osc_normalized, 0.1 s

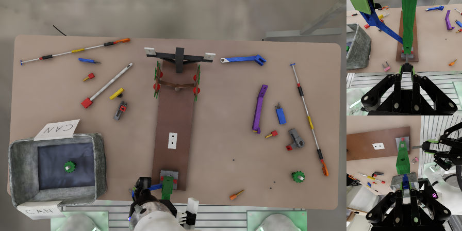R 261 103 229, 3 32 -95, -99 11 0, 20. L 152 37 113, 70 -8 -71, -12 -99 0, 30. Camera 455 -8 852, 2 2 -100, -1 -100 -2

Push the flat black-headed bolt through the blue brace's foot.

[0.000, 0.000, 0.000, 0.000, 0.000, 0.000, 0.99, 0.019, -0.002, -0.001, 0.003, -0.006, 0.001, 1.00]
